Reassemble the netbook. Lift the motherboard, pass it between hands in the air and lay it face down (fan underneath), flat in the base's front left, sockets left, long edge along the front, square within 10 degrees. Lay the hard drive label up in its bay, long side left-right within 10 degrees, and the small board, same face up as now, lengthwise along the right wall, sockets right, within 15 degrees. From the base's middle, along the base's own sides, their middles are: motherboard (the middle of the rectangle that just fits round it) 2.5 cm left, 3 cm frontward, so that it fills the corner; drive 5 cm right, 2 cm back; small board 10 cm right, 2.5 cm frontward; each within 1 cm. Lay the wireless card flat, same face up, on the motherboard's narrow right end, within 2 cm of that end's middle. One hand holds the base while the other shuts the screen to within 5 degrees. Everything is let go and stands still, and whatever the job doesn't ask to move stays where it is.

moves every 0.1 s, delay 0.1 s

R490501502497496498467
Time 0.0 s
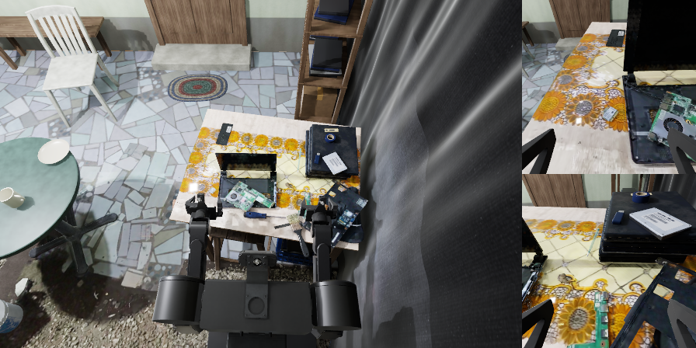C560 R553787389502533594600501497099e562801273 L438789392501537593600503498099e424800276

R480504503493491497467
R469500507492486495480
R467499508491485494500
R465501508490484494500
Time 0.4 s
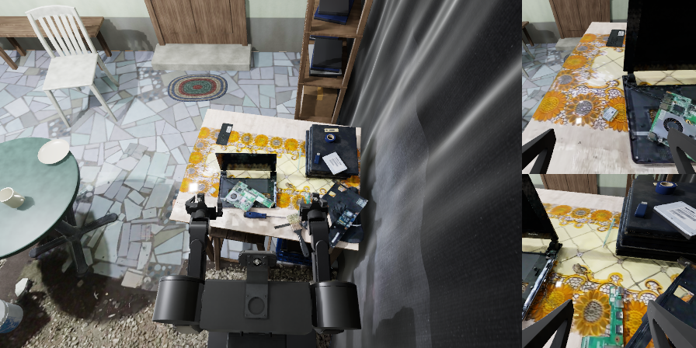C560 R545787391493543590600497509065e564800278 L438789392501537593600503498099e424800276

R464504508490484494500
R466506509490484494500
R466507508489484494500
R467509508489485493500
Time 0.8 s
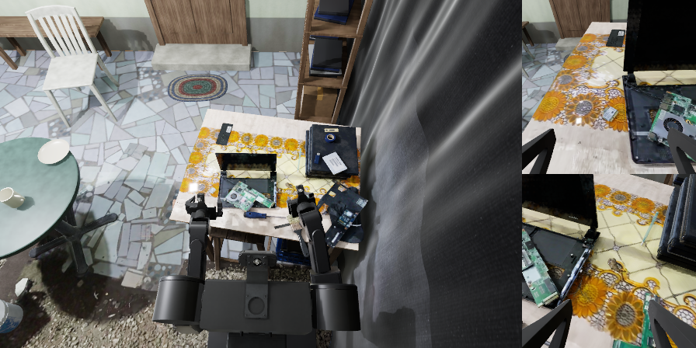C560 R530788394477556579594493532066e566798291 L438789392501537593600503498099e424800276

R466510508489484493500
R465512508489484494500
R466514509489485494500
R465517508488485494500
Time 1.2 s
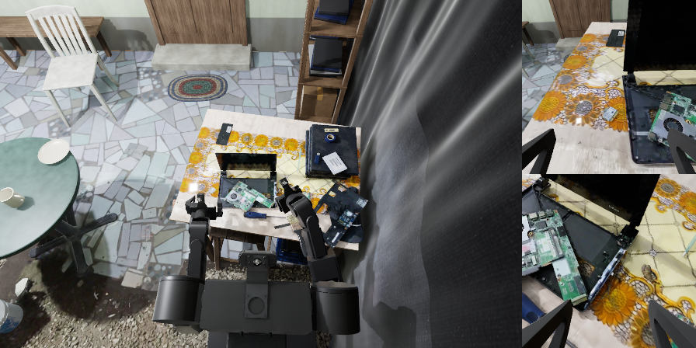C560 R517790397466569564584491553066e566794305 L438789392501537593600503498099e424800276

R465518507488485494500
R475513504492490496500e499488526
R480512504493492497500e502487523
R482514501493491496500
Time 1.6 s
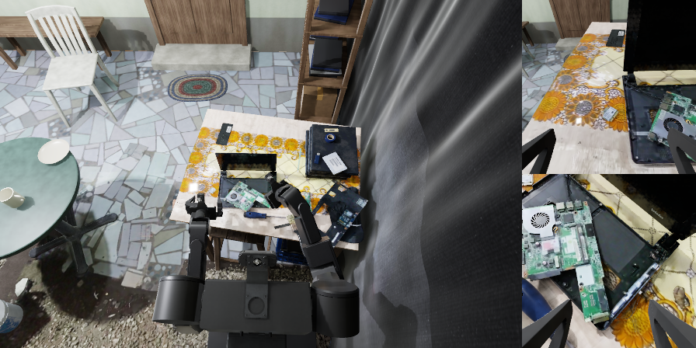C560 R505793399460578549573495568066e565790317 L438789392501537593600503498099e424800276

R487514505493493495500
R487512503494494496500
R491509501496496498500e504490513
R489507499496497499500e505490513
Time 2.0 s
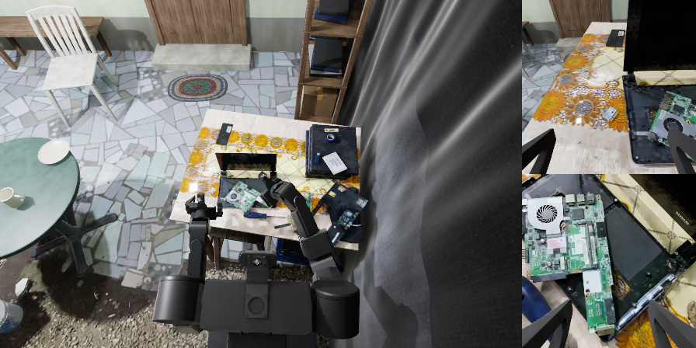C560 R500797401460582540566496575066e565786323 L438789392501537593600503498099e424800276

R493507500497496497500
R498508503496497497500
R498509502496498497500
R495508501497497498500
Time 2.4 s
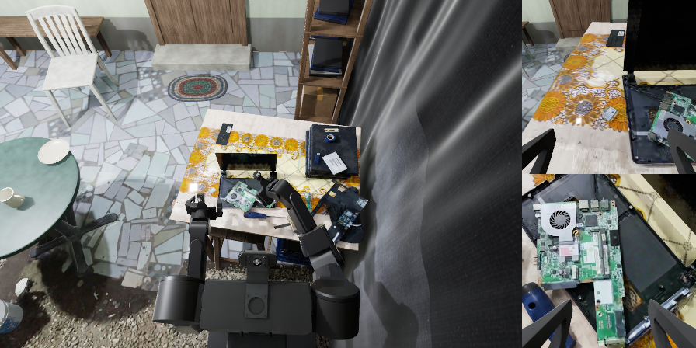C560 R496797401459584535563498578066e565783328 L438789392501537593600503498099e424800276

R494507500497496498500e506488513
R495506500497497498500e508487514
R501505502499499497500
R506507501
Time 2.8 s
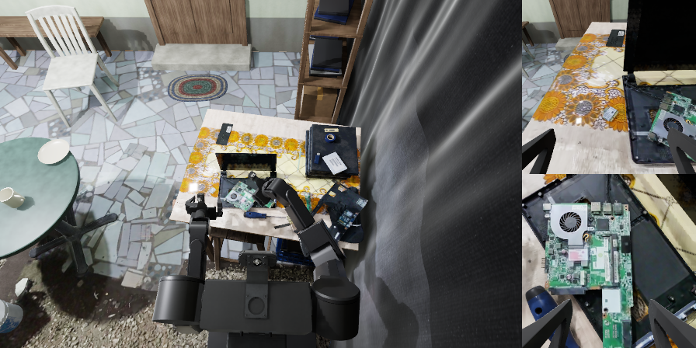C560 R493798401458585531558499582066e565779332 L438789392501537593600503498099e424800276

R504507499
R504506499
R503506499
R503506499
R503505498
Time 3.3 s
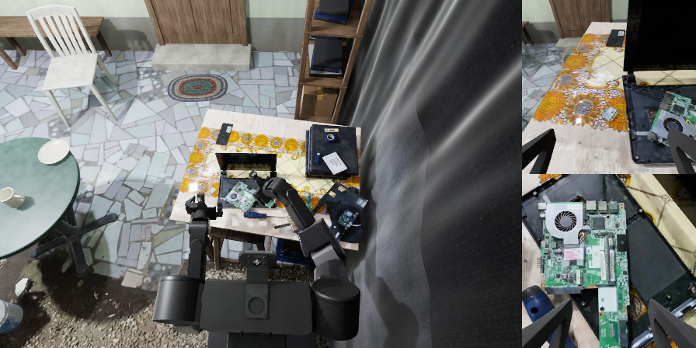C560 R493799402459586531559499581066e566779332 L438789392501537593600503498099e424800276

R502504499
R501502499
hold
hold
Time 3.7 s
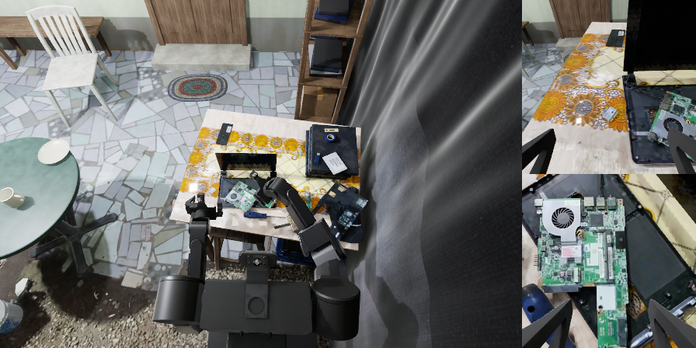C560 R494799402459586531559499581066e566779332 L438789392501537593600503498099e424800276

hold
R500512500500499500500
R500521500
R503527499498499498500
R503521498e505499500
R503516499
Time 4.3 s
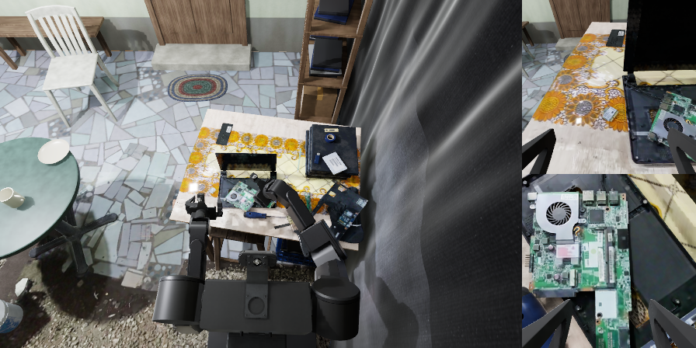C560 R493805402458586530558500582066e566779331 L438789392501537593600503498099e424800276

R502513500
R501511501
R500509500
R501509500
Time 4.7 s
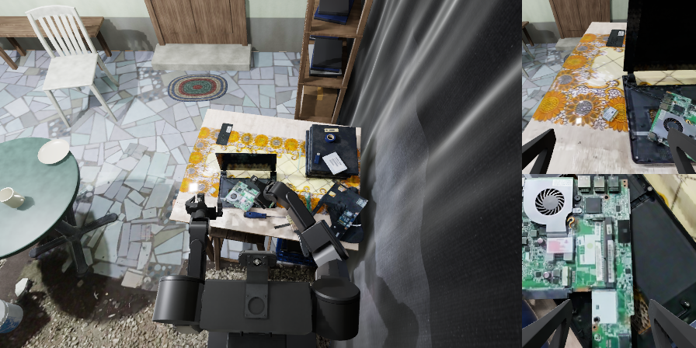C560 R494809402459586529558500582066e567779331 L438789392501537593600503498099e424800276

R500510499
R500511498
R500512498
R500509498
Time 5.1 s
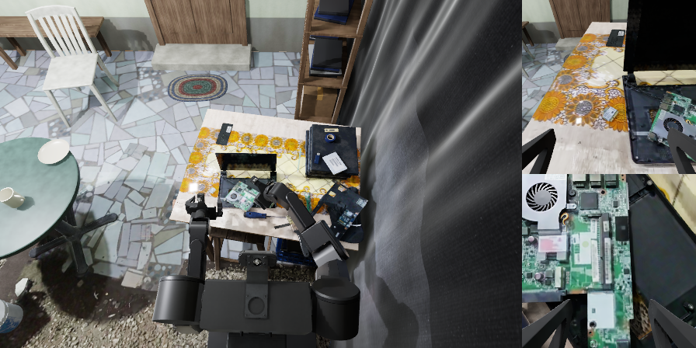C560 R494812403459586530558500581066e567779331 L438789392501537593600503498099e424800276

R500505498
R499503498
R499502498
R499502498
R499502498
R498502498
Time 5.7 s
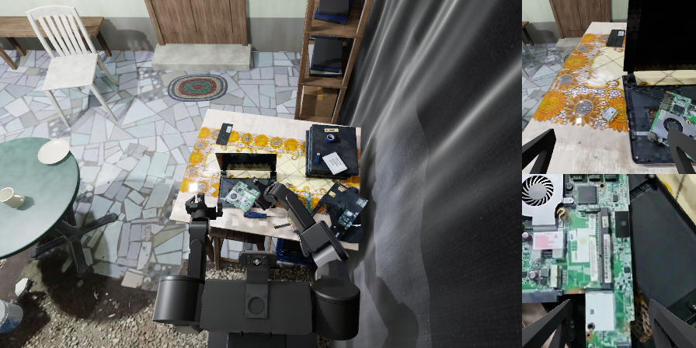C560 R494813403459586529558500581066e567779331 L438789392501537593600503498099e424800276

R498500499
hold
hold
R499500500500499501460
R500500500500499501460
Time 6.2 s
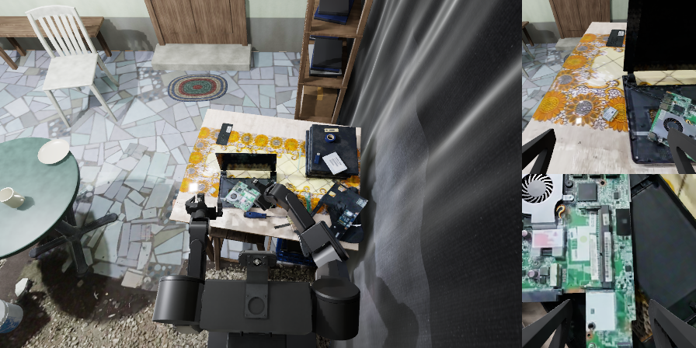C560 R494814402459586529558500582059e567779331 L438789392501537593600503498099e424800276

R501500501500500500460
R500500501500501500465
R500500500500500500465
R500500500500500500465
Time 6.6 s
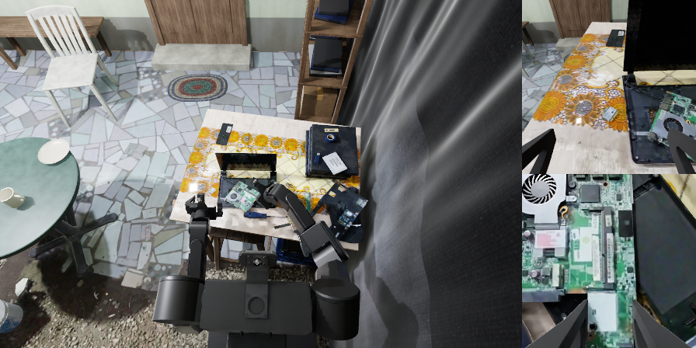C560 R494813402459586529557500582036e567779331 L438789392501537593600503498099e424800276

hold
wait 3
R500488500 L502498499504504501466
R500476500 L504495498507508503466
R499465500500501502490 L502497494508511505479
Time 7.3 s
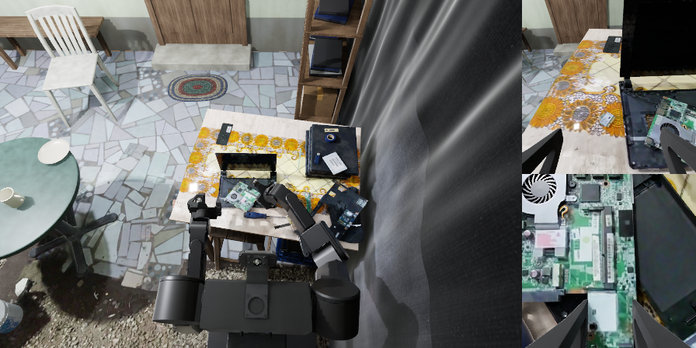C560 R495813401460587528558500582036e567779331 L439787393504532595600503494076e423800276

R497458502500502506490 L502499491509514506500
R495461503499505510490 L502500491510514507500
R496469502497507512490e504498501 L502501492510514507500
R496477499495508513490e506500498 L503504493508514506500
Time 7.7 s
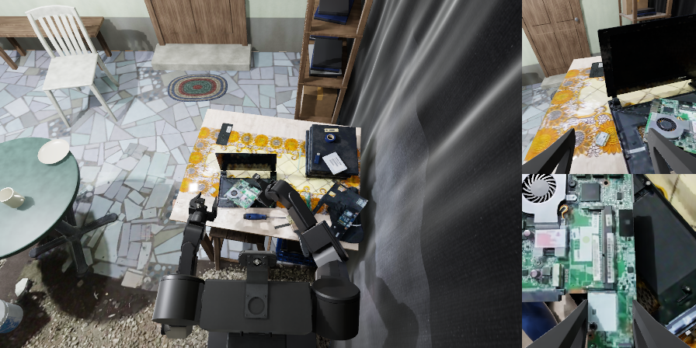C560 R495804400455586524562511578036e568780330 L442782391521515597596513477064e412797273

R497482496495508511490 L503504493508514506500
R499485495494509512490 L503503493509514506500
R498486494493509513490 L504503493509514506500
R498485494493509513490e505503493 L503504493509513506500
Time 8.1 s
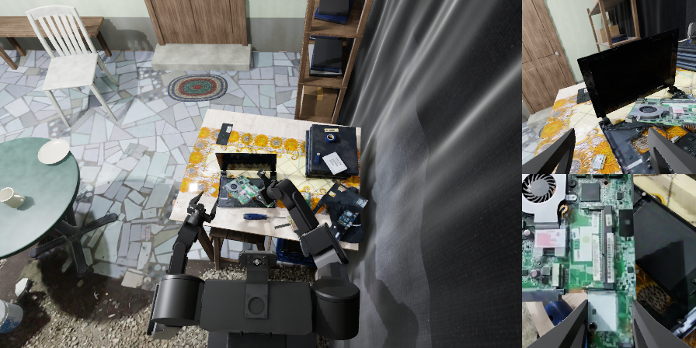C560 R494800398445581522569528567036e568781328 L444778389540499592589524461064e402792272

R494482495493508514490e505501496 L503503494509513506500
R496483494495507511490 L503502495509514507500
R499485495494508511490 L503500496510514507500
R498485494493509513490 L503498498511513507500
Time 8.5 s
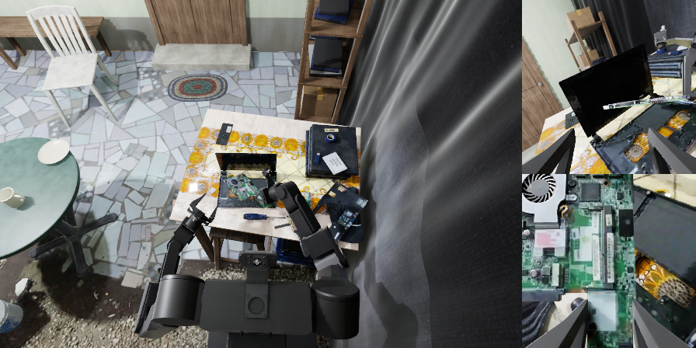C560 R493797396435573520570548553036e568784325 L447777385558489581578537449064e394787274

R497483495493509514490e502505491 L505495501512513506500
R493480494494508515490e502504493 L508497500511514506500
R497483494495508511490 L508499500511514506500
R498486492493508512490 L510500499511514506500
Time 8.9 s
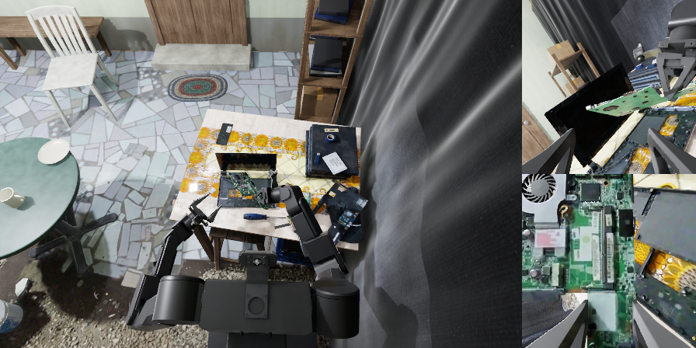C560 R492794394425563521566566537036e568787320 L451775383574480564564552443064e388783280

R498485494493509513490 L511501500511513506500
R494481495494509514490e493508488 L513501499511513506500
R493479494495508514490e494507489 L513502499511513506500
R498482494495508512490 L514502499512514506500
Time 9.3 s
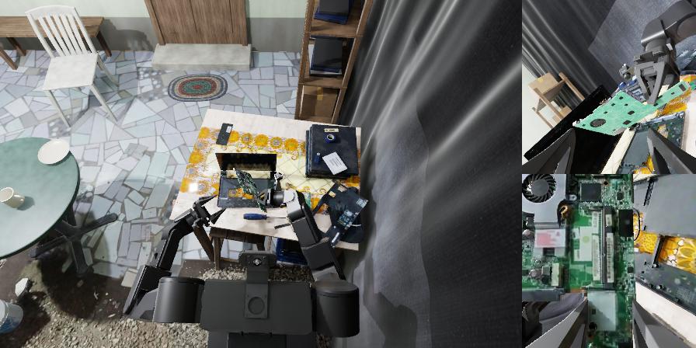C560 R492792391419553523558580518036e566791314 L457775380587476544548566442064e386781288

R497482494494509513490 L514502500512514506500
R495481494493509514490 L514502500512513506500
R495479494494509514490 L514502500512513506500
R497480495494510514490 L515502499511513506500
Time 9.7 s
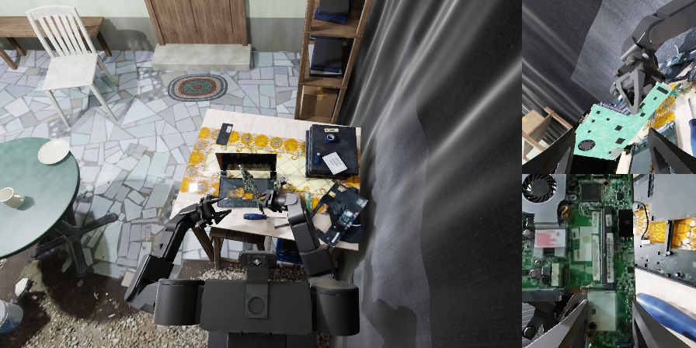C560 R491790389415544528546589500036e561794308 L464776378595476520531579448064e386779297

R497481494494509514490 L515502500512513505500
R497481494494509514490 L516501499512514505500
R498481495495509513490 L517502501511513505500
R499483497498506508490e494503493 L513499502507508502500
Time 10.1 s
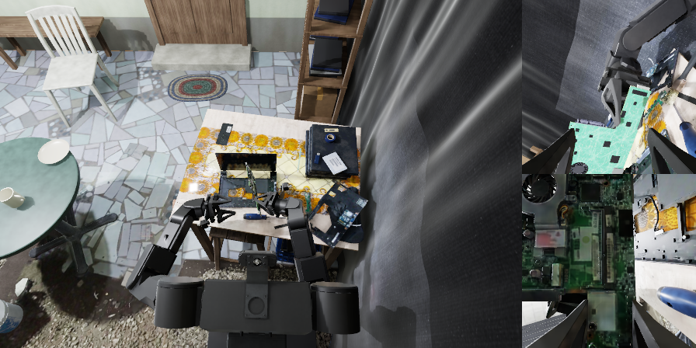C560 R490787386412533535529594484036e554798302 L469777375598482497515590458064e387776306

R499485497498505507490e499501495 L513499502505507501500
R500487497499504506490 L511502499506508502500
R500486497499504506490 L513500501507507502500
R501489497498505506490 L511498501506506501500e501491518
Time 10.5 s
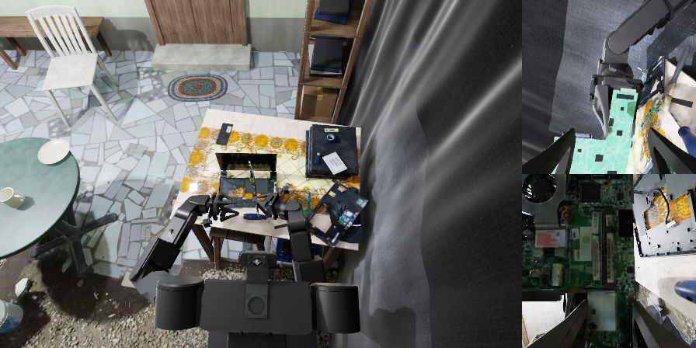C560 R490784385412527540519595477036e551799299 L473778374598486485508593465064e389775312

R499486498499504507490 L510499500505506501500e500489518
R499486498499504507490e499501496 L508501501505506503500
R501487499499504506490e502501497 L504501502505505504500
R502490497500502503490 L504501502504504502500
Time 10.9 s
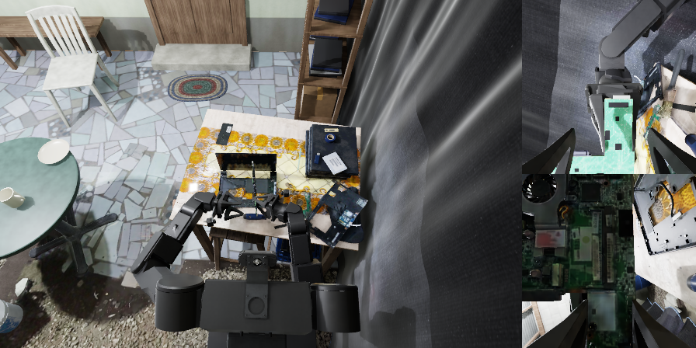C560 R489783385413521544509595471036e548800296 L477777373596488476504596472064e390773318

R502492498 L502500502502502501500
R501492499 L501500503e498493507
R502491501 L502499503e498493507
R502491501 L500499503
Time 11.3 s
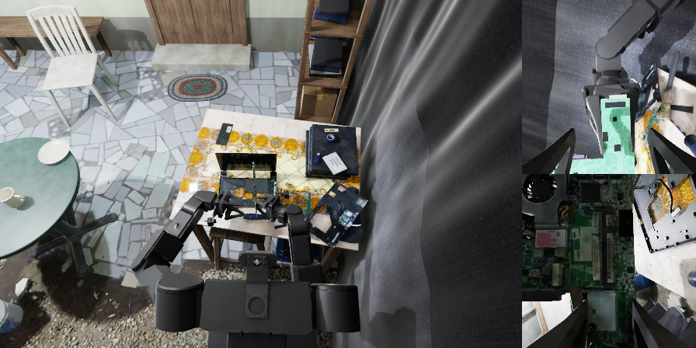C560 R489782384413521544508595470036e548800295 L478778373595489472503596474064e390772319

R502493501 L496499505
R502496501 L497499503
R501498501 L498499502
L499499501
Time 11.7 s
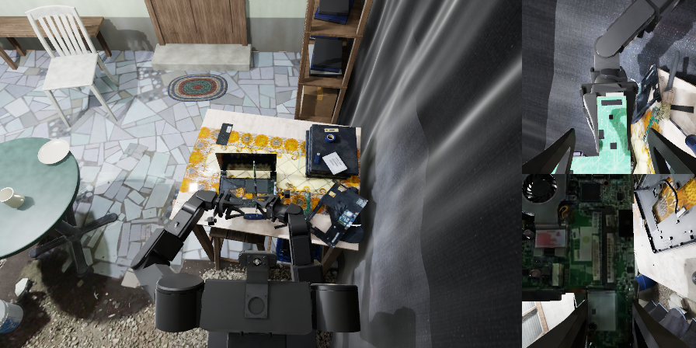C560 R489781384413520545507595471036e548800295 L478777373596490472502597474064e390771320

hold
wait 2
L512499497498501501500
L521499495497502502500
L523496492498504501500
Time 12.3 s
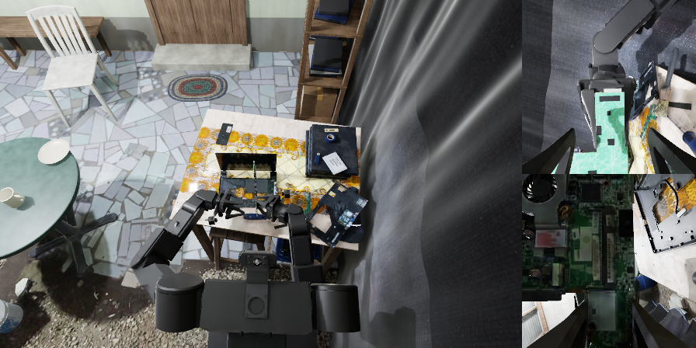C560 R489781384413520545507595471036e548800295 L479778374596492474500596472064e390770321

L524493491499504499500e507499510
L525493491500503498500e507499510
L522495491500504499500
L517495492500503499500
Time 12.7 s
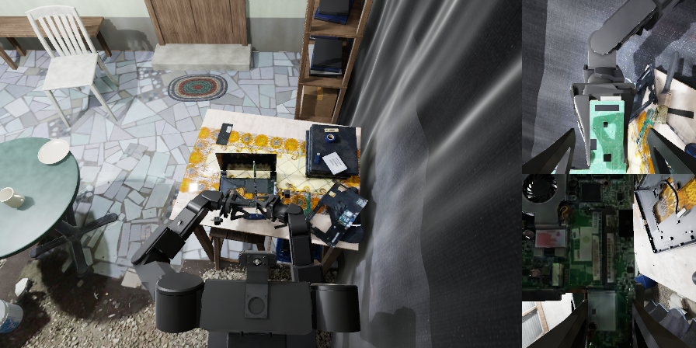C560 R489781384413520545507595471036e548800295 L484778373596494473497595470064e391769324

L517493493500502498500
L517493492500502497500
L517494492500503497500
L517495491500503498500
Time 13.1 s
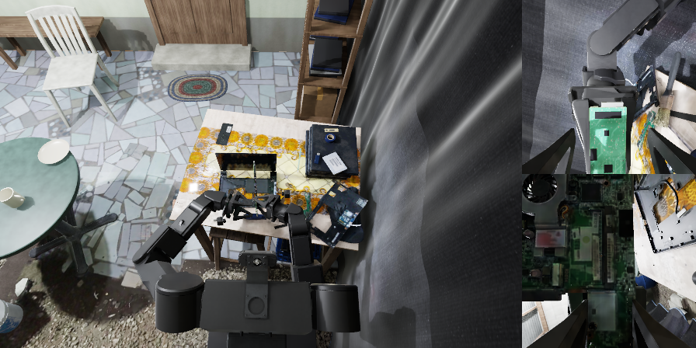C560 R489781384413520545507595471036e548800295 L487778372596494473497595470064e392769325

L516496492500502498500
L513495493501502498500
L510496494500502498500e504501504
L509496494500502498500
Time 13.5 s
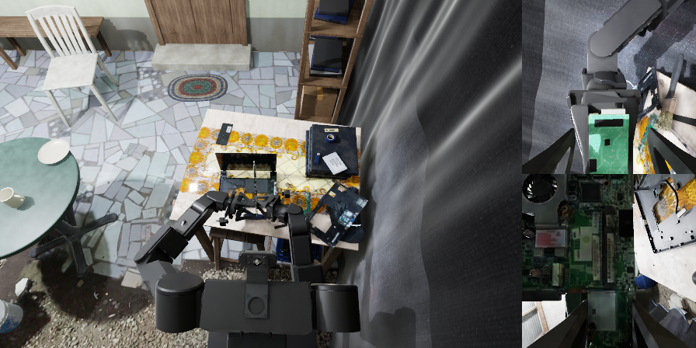C560 R489781384413520545507595471036e548800295 L490778371596494472497595469064e393770325

L507496495501502498500
L505496497
L505496497
L505498497
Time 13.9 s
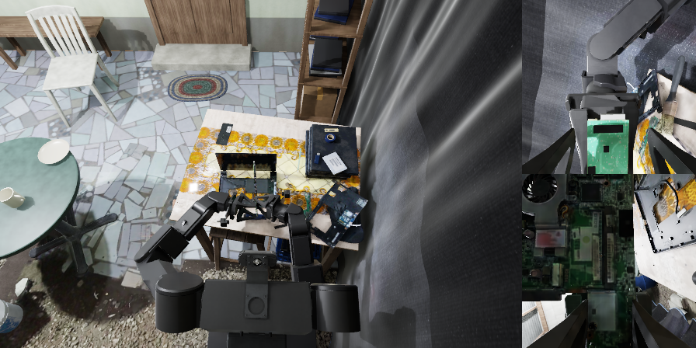C560 R489781384413520545507595471036e548800295 L491777370596493472498595469064e393770325

L504498498
L501500499
hold
hold
